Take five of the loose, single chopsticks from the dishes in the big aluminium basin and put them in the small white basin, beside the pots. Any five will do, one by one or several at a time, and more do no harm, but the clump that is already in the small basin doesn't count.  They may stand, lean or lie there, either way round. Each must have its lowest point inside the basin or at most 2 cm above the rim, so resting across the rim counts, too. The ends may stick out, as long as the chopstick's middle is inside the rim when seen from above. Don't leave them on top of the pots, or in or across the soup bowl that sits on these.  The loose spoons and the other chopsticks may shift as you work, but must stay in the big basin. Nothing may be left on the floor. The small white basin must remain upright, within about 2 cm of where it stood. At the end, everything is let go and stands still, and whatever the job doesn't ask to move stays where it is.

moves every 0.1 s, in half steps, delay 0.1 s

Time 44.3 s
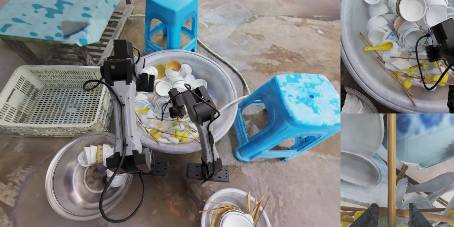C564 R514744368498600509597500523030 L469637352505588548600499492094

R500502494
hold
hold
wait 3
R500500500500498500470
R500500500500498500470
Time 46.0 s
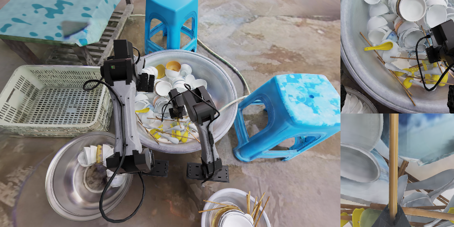C564 R514745367498600508597500523005 L469637352505588548600499492094

R522410457470500496496
R543382453476502505496
R561362451483504512496
R580360449493506516496
R584370448499506518496
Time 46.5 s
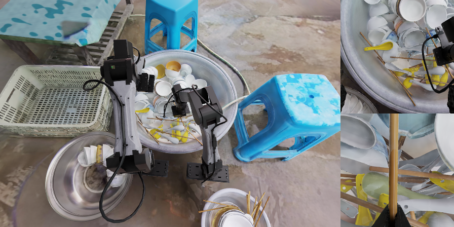C564 R519731362497600499597503523005 L469637352505588548600499492094

R580390449503504517496
R574402458509502517496
R564416454507500515496
R557424450504500515496
R554430450503502514496
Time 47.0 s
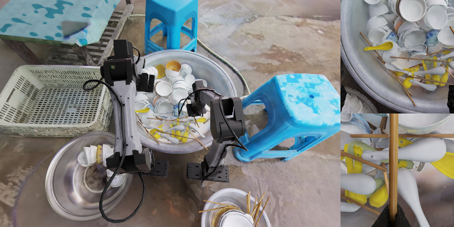C564 R537714355489599504598510518005 L469637352505588548600499492094

R556434445504502513496
R557440441503504511496
R557444438502506510496
R556448437500508511496
R553454434499510510496
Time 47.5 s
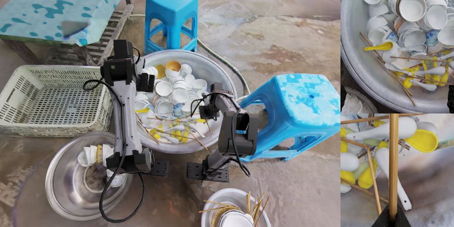C564 R549706348486599508598513513005 L469637352505588548600499492094

R551458430496512510496
R550460428496514510496
R550464426496516510496
R548468424496518510496
R544472423494520509496
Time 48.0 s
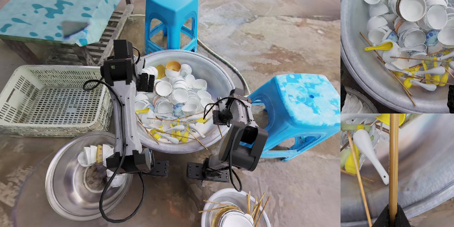C564 R566700336486599509599515499005 L469637352505588548600499492094

R543474422493522510496
R538478420492524509496
R535478417493524507496
R531480413492524506496
R528482410490526504496
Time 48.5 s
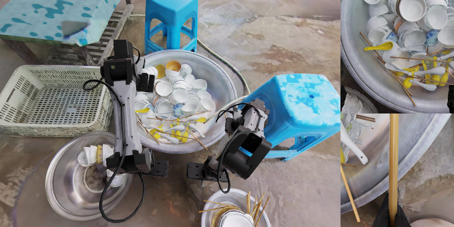C564 R577699325485599508597516481005 L469637352505588548600499492094

R528484408486526500496
R525486405484526499496
R522486402482528496496
R521486401482530493496
R517488399480532492496
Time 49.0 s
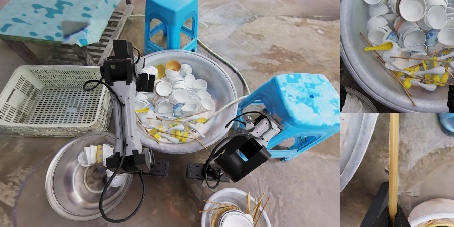C564 R587699309487599505591514460005 L469637352505588548600499492094

R513488398480536492496
R508488397480538492496
R503488397479538493496
R497488397477540492496
R493490398477542492496
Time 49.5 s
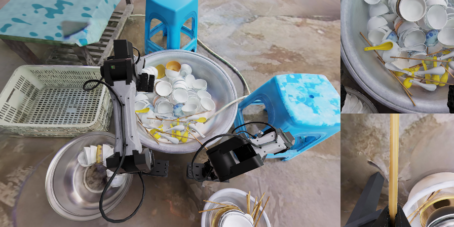C564 R593699289494600497576503435005 L469637352505588548600499492094

R486490397479544493496
R484490398479548493496
R482490404479550493496
R480492408480550495496
R477492411483552495496
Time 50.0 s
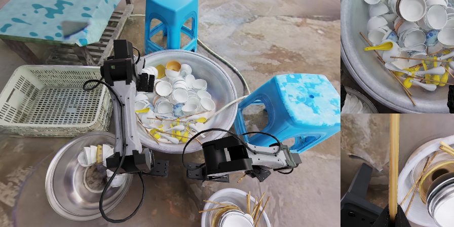C564 R592699270494599488554493416005 L469637352505588548600499492094

R477494414484554493496
R477494417483554492496
R479496421483554492496
R478500420484554493496
R478504420484554493496
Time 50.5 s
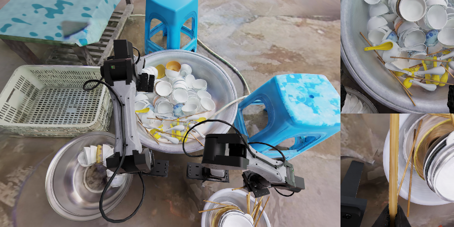C564 R588701254489598484522486403005 L469637352505588548600499492094

R475516420484554496496
R475526423484552499496
R475542431487546502496
R476552438487540504496
R481564456490530507496
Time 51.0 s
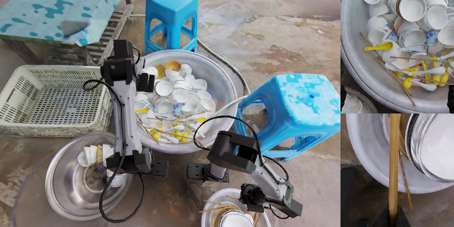C564 R582707241482597484491482402005 L469637352505588548600499492094

R487568468492522509496
R494568477492514509496
R498566479492510506496
R500568483492506506496
R498568487493506507496
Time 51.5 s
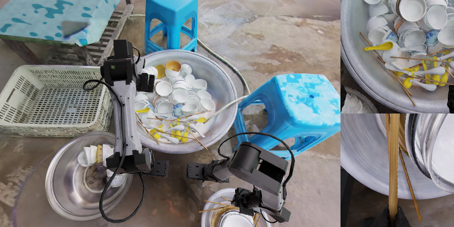C564 R578723238471595488484483403005 L469637352505588548600499492094

R494566492496506507496
R496558493494504506496
R496548493494502506496
R500528492493502502496
R498520490493504502496
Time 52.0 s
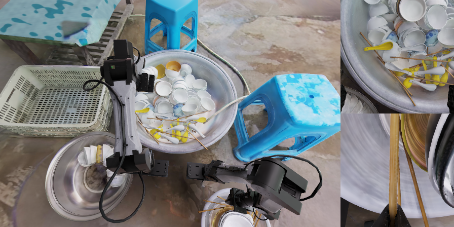C564 R576736239465593490485484402005 L469637352505588548600499492094

R497518492493504502496
R494520494496504504496
R491518494496504504496
R494514494494504503496
R494512494494504503496
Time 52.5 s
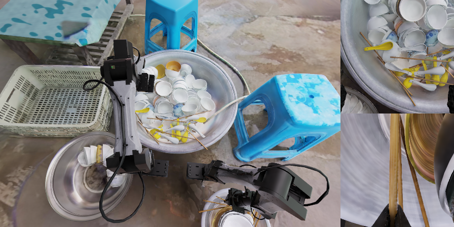C564 R576742239465593490485484402005 L469637352505588548600499492094

R491512494496504504496
R489512497496504504496
R490506496496504504496
R493500496496504504496
R493496496496504504496
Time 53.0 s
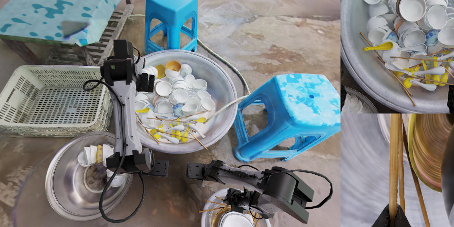C564 R576745239465593490485484402005 L469637352505588548600499492094

R493494496496504504496
R493494496496504504496
R493494496496504504496
R493494496496502504496
R494494497
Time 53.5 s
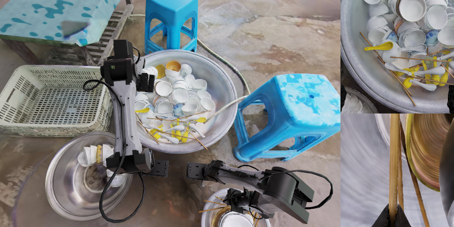C564 R576745239464593489485483403005 L469637352505588548600499492094

R494496500
R496496501
R497496503
R497496503
R497498503
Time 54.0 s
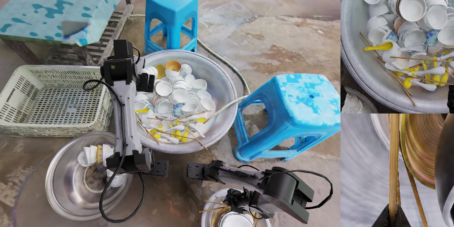C564 R575745238464592488484481403005 L469637352505588548600499492094

R497498503
hold
hold
hold
hold
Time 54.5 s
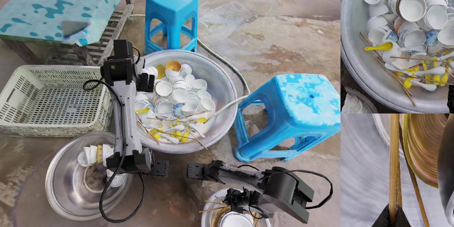C564 R575745239463592489484482403005 L469637352505588548600499492094

hold
R501498499500500500514
R501498499500500500513
R501498499500500500510
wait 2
R503500497
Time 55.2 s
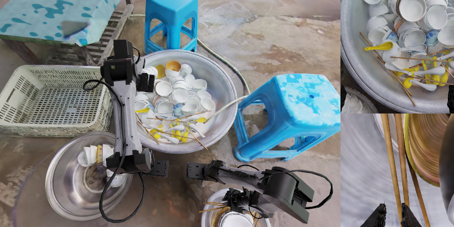C564 R574744239462592489485482403017 L469637352505588548600499492094

R503500497
R503500497
R510472501501498499500
R514444505501496499500
R530418521501486499500
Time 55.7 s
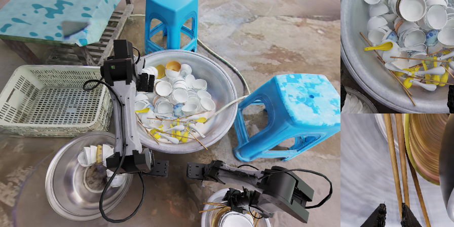C564 R574744239462592489485482403017 L469637352505588548600499492094

R540406536506476500500
R536422557510468504500
R528440569514464508500
R520460580517462511521
R521470585517460511521
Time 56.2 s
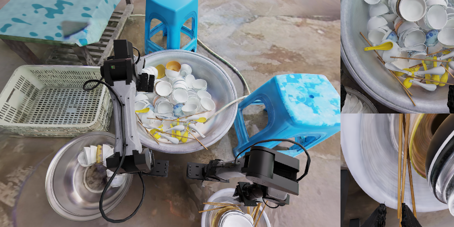C564 R585727246468593480507481402022 L469637352505588548600499492094

R524474587518460507510
R524476590518460504500
R520476592518458504500
R516476593518458504500
R507478593517458505500
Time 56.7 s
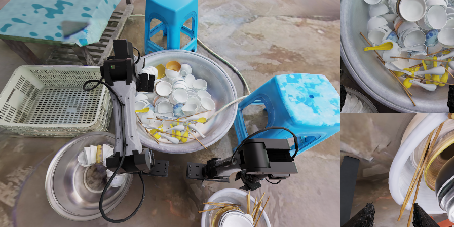C564 R590722262471592475541488409037 L469637352505588548600499492094

R500478595517458505500
R490478594518458507500
R485478594518458507500
R477478592518458507500
R470480591517456508500
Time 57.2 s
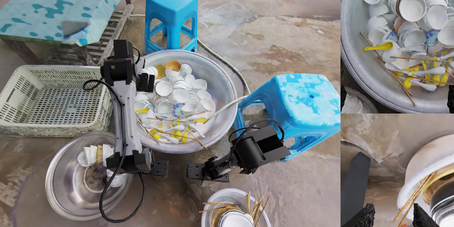C564 R590719278478593472566493425037 L469637352505588548600499492094

R462480588517456508500
R456480586518456507500
R449480581518456507500
R443482579521456507500
R438484576521458507500
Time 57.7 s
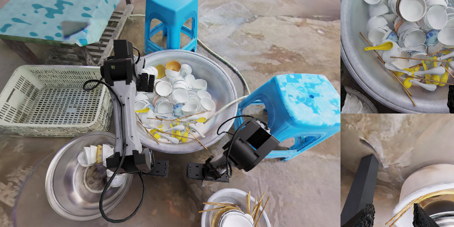C564 R584715294487595471588498453037 L469637352505588548600499492094

R433486572520458508500
R428490566519458510500
R425494563519460510500
R425496563519460510500
R423496562517460508500
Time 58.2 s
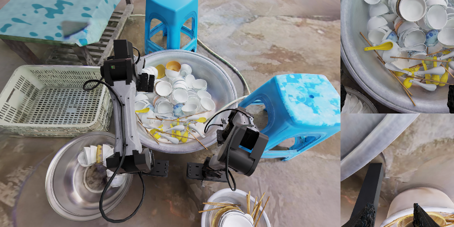C564 R571711310497598478599501490037 L469637352505588548600499492094

R423500562518460507500
R423500565521460507500
R422502566524460507500
R420502571528460508500
R418512568528460508500
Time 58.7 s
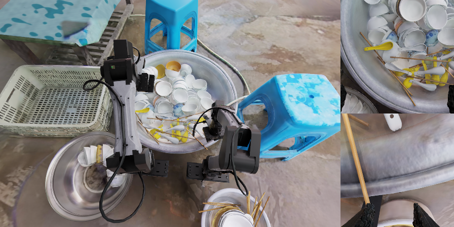C564 R556711317503598482597502524037 L469637352505588548600499492094

R416522564528462511500
R426546554526468511500
R437568542520476511500
R458584529513488513500
R469582529511496511500
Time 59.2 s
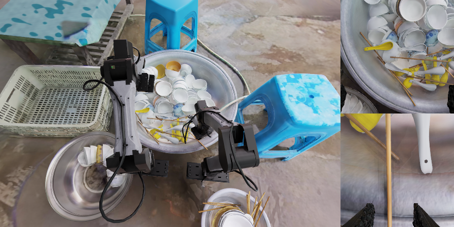C564 R544717323506600492587499549037 L469637352505588548600499492094

R476570533514500511500
R478548534514500511500
R479540530513500513500
R481538526511502511500
R482540519509502511500
